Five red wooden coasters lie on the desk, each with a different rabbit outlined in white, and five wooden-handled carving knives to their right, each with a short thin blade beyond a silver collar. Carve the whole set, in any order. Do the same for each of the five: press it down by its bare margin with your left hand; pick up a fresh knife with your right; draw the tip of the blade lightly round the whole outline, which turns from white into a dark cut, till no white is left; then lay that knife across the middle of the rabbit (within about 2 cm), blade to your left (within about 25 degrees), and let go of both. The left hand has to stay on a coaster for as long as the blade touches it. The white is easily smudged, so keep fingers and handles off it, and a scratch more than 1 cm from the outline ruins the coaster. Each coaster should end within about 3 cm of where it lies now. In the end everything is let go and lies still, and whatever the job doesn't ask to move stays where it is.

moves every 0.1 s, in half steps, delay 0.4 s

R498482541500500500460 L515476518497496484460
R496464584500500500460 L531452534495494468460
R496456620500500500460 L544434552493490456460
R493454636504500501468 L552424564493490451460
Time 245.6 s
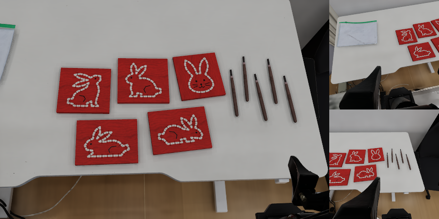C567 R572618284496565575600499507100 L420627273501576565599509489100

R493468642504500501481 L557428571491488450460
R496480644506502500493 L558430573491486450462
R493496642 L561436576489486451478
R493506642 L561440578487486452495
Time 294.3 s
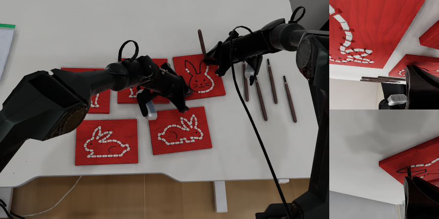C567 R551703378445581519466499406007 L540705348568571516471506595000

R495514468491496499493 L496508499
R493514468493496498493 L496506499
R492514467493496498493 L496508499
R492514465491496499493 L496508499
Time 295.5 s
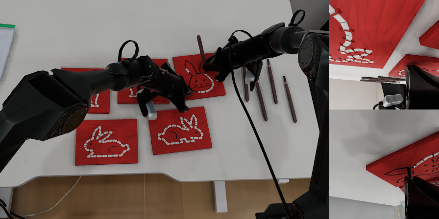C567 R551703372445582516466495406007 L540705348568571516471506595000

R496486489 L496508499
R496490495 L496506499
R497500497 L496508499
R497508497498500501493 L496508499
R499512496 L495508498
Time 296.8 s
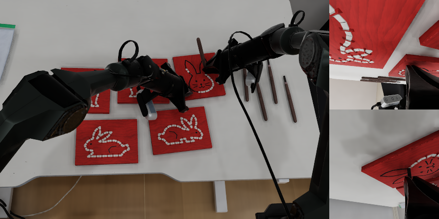C567 R551703370445582514467494406007 L540705348568571516471506595000

R519514474493502498493 L495508498
R517512475493502498493 L495508498
R517512475493504498493 L496508499
R516514473493502498493 L496508499
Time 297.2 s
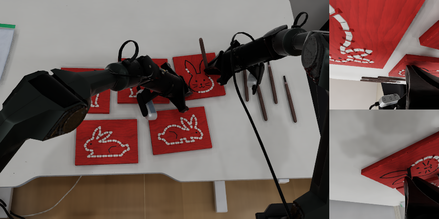C567 R552703369444582514465492407007 L540705348568571516471506595000

R515514471493502498493 L496508499
R514512474493502498493 L496508499
R515512471493502498493 L496506499
R513512476495502498493 L496508499
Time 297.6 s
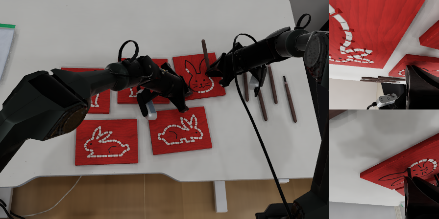C567 R553703368444582513464490407007 L540705348568571516471506595000

R510512480 L495508498
R507512485 L496508499
R506510487 L496508499
R502496493499500498493 L496506499
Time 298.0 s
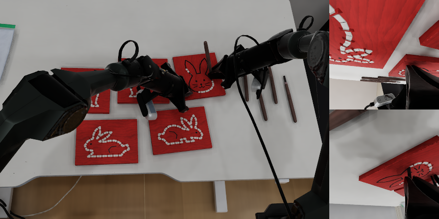C567 R555703366444582512463488408007 L540705348568571516471506595000

R500480500503498497493 L495506498
R499484503 L496508499
R498490507 L495508498
R496488512 L495508498
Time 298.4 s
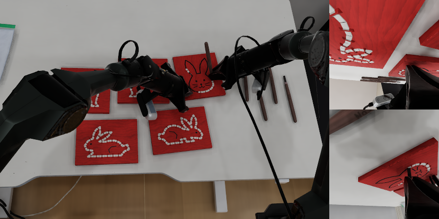C567 R555703365445582512462488408007 L540705348568571516471506595000

R496488512 L495508498
R496488512 L496508499
R496488512 L496508499
R496488512 L496506499
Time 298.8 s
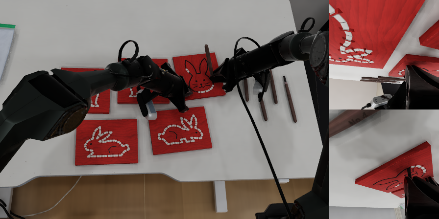C567 R556703364445583511463488408007 L540705348568571516471506595000

R498488511 L496506499
R497490510 L495508498
R498492507 L495508498
R498496505 L496508499
R499498504 L496508499
L495508498
L496508499
L495508498
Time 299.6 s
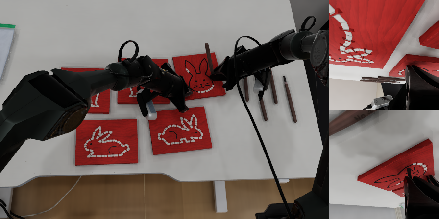C567 R556702364446583512463489408007 L540705348568571516471506595000

L496508499
L496508499
R501508497 L495506498
R501514497498500501493 L495508498
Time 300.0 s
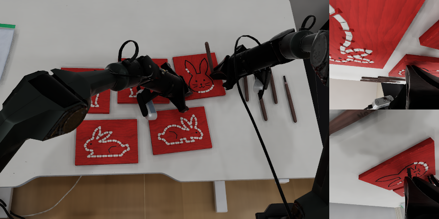C567 R556701365446583513463490408007 L540705348568571516471506595000

R500518494496500501493 L496508499
R500522489494500502493 L496508499
R500520477492500501493 L495508498
R498516471490500501493 L496506499
R499512468490502501493 L496508499
R501512466490502501493 L496508499
R496510463490500501493 L496508499
R494510464490498501493 L495506498
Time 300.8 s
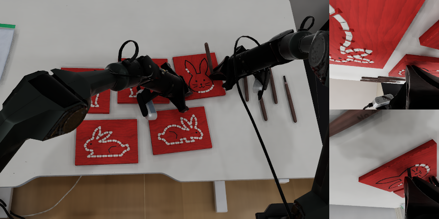C567 R556703365446583512463489408007 L540705348568571516471506595000

R492510465490498501493 L496506499
R490510465490498501493 L496508499
R488510466491498503493 L495508498
R485510465492498503493 L496508499
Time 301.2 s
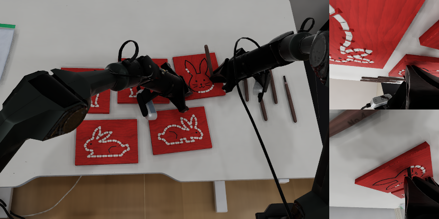C567 R555703363446583511463487408007 L540705348568571516471506595000

R483510464492496501493 L496508499
R479510465492494501493 L495508498
R479508471492496501493 L496506499
R482508472492496501493 L495508498
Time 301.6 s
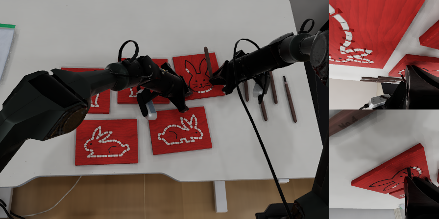C567 R555703361446583509463486408007 L540705348568571516471506595000

R480508473494496502493 L496508499
R480508473494494502493 L496508499
R479508476494494502493 L496508499
R479508476494494500493 L496506499
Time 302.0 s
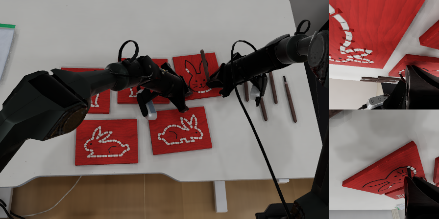C567 R552703359445583507465485408007 L540705348568571516471506595000

R479508478494494500493 L495508498
R482508479494494502493 L496508499
R483508481496496501493 L496508499
R479508482496494501493 L496508499
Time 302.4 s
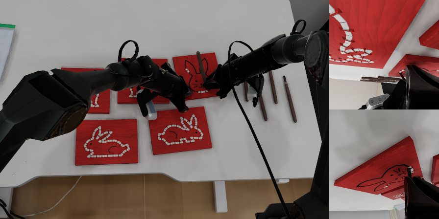C567 R550703358445583505467484407007 L540705348568571516471506595000

R479508482496494501493 L496506499
R481508483496496501493 L496506499
R486508486 L496508499
R491508486 L496508499
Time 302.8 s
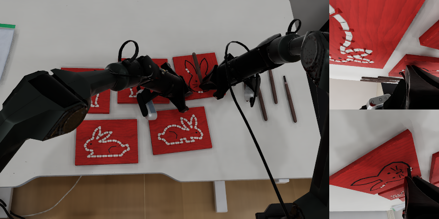C567 R547703357445583504470484406007 L540705348568571516471506595000

R497506491 L495508498
R499506492 L495508498
R501492496500500500493 L496508499
R502478499503502501493 L496508499
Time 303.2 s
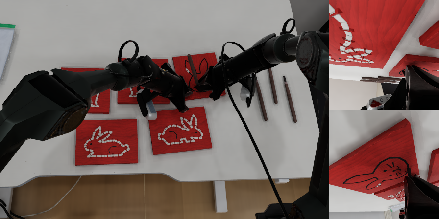C567 R545703356445583502472484405007 L540705348568571516471506595000

R493468524509498501493 L496508499
R482466545515496501493 L495508498
R476468557518496502493 L495508498
R473470556518494502493 L496508499
R479474548516496503493 L496508499
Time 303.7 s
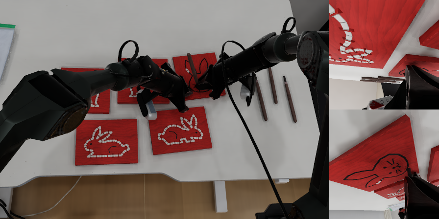C567 R545701357445583503473486405007 L540705348568571516471506595000

R487484528509498501493 L496506499
R488490521507498502493 L495508498
R488490519505498502493 L495508498
R488490521507498502493 L496508499
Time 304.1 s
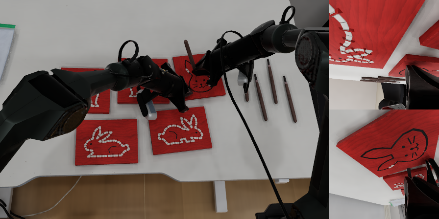C567 R541696366444582510475495403007 L540705348568571516471506595000

R489494517 L496508499
R491498512503498501493 L496508499
R491498512503498501493 L496506499
R493500509 L496506499
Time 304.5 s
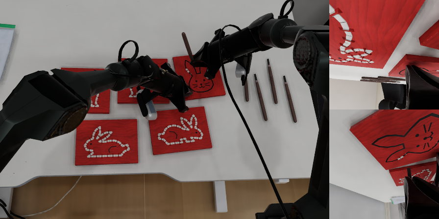C567 R540693371443581514476500403007 L540705348568571516471506595000

R493502509503498501493 L496508499
R494506502 L495508498
R496510495 L495508498
R496510495 L495508498
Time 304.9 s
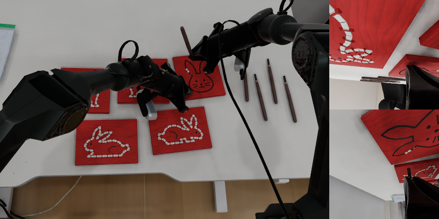C567 R539691374443581517477504403007 L540705348568571516471506595000

R496510495 L496508499
R496510495 L496508499
R496510495 L495508498
R499510496 L496508499
R499506498 L496508499
L495508498
L495508498
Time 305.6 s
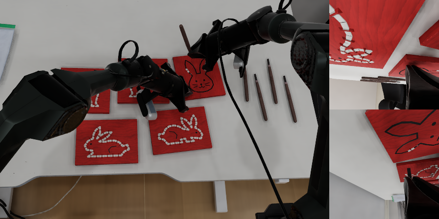C567 R538691375443580517478505403007 L540705348568571516471506595000

L496508499
L496508499
L495508498
R495526493493500498493 L496508499
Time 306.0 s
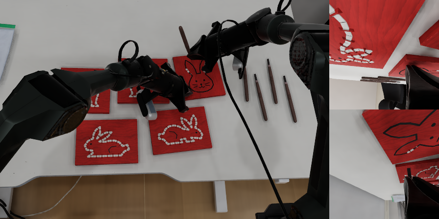C567 R538692375443580517478505403007 L540705348568571516471506595000

R492552488487498498493 L495508498
R493554487489498498493 L495508498
R496544489491498499493 L495508498
R499524492 L495508498
R499512498 L496508499
R499512498 L496508499
R500518500 L495506498
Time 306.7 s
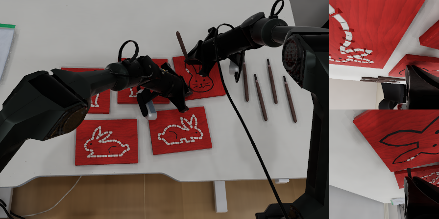C567 R537699374443581513479501402007 L540705348568571516471506595000

R503520497497500499493 L495508498
R504518494496502499493 L495508498
R509514488 L495508498
R510516481493502498493 L496508499
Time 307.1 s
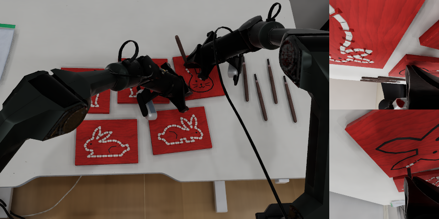C567 R537702373443581512479499402007 L540705348568571516471506595000

R512514479493502498493 L495508498
R513514476491504499493 L496508499
R516514473490504497493 L495508498
R518514472490504497493 L496508499
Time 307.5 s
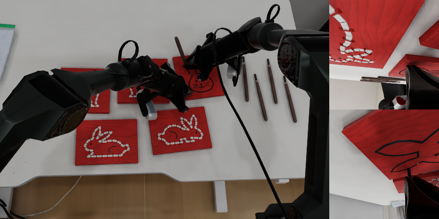C567 R537703373443581511479499402007 L540705348568571516471506595000

R518514472490502497493 L496508499
R521514476492504496493 L496508499
R521514476490504497493 L495508498
R523514475490504497493 L496508499
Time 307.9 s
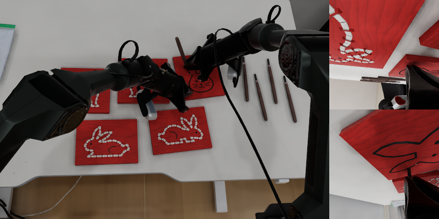C567 R537703372442581511478498402007 L540705348568571516471506595000

R523514475492504496493 L495508498
R523514475490504497493 L495506498
R520514478492502496493 L496508499
R517514481493502498493 L496508499
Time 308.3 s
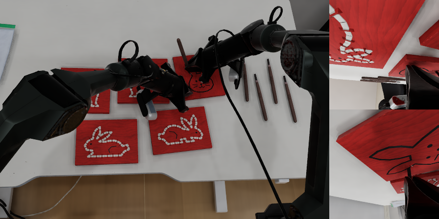C567 R538703371442581510477496403007 L540705348568571516471506595000

R515512482495502498493 L495508498
R514510485495502498493 L495508498
R512490485497502497493 L496508499
R507466491501500497493 L496508499
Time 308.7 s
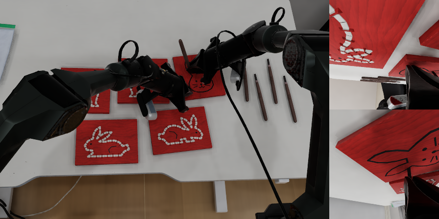C567 R539703370443581510476495403007 L540705348568571516471506595000

R506466481501500497493 L495508498
R507468478499500498493 L496506499
R506480470495502498493 L496508499
R507488466493502498493 L495508498
R508490468493502498493 L495508498
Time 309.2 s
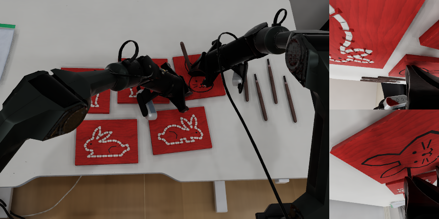C567 R540702367443582508476493403007 L540705348568571516471506595000

R506490475 L496506499
R506490487 L496508499
R504494494499500498493 L496508499
R504500499499502498493 L495508498
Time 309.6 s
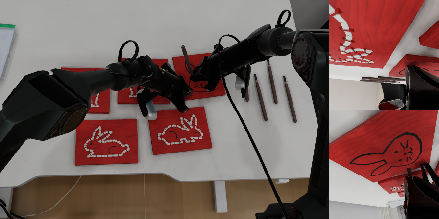C567 R541699361443582505476489403007 L540705348568571516471506595000

R503502497497502499493 L496506499
R502506495 L495508498
R502508493 L495508498
R502510495 L495508498
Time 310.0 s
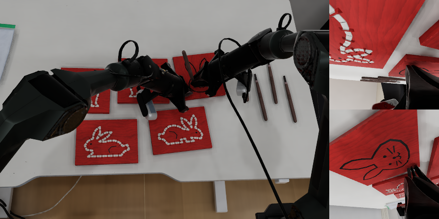C567 R541700358444583503476487404007 L540705348568571516471506595000

R503512497 L496506499
R502508499 L495508498
R502504499 L496508499
L495508498
L496506499
